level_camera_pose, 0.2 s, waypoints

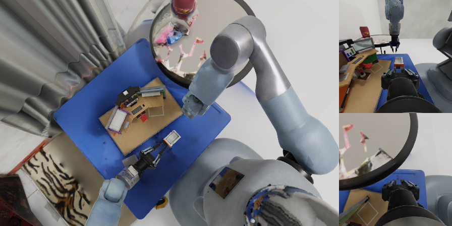R 154 1248 245, 18 97 19, 75 -1 -66, 22. L -22 1184 41, 63 49 60, 69 0 -72, 21. Camera 1304, 0 99 15, 100 0 0
R539812311518597519575499434022 L494796260563549560569500428021

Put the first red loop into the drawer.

R539817312516596521580500440021 L494796260563550560569500428000
